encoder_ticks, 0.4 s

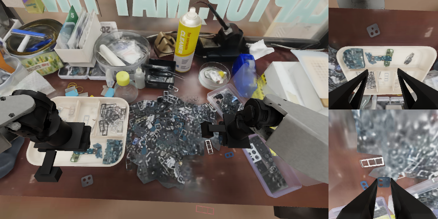R joints -29 -50 57 95 19 -36 66, 496 -238 15, 2 10 -99, 100 -3 1, 31. L joints 55 56 -87 -105 -43 -38 64, 474 214 76, 0 -1 -100, 6 100 -1, 70. Camera 323 -8 586, 45 -6 -89, -4 -100 5
1719,1476,2697,3129,2263,1636,2802,31,2677,2686,1061,857,1564,1620,2782,70

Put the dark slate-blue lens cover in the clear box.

1710,1465,2693,3150,2262,1624,2819,21,2677,2686,1061,857,1564,1620,2782,72
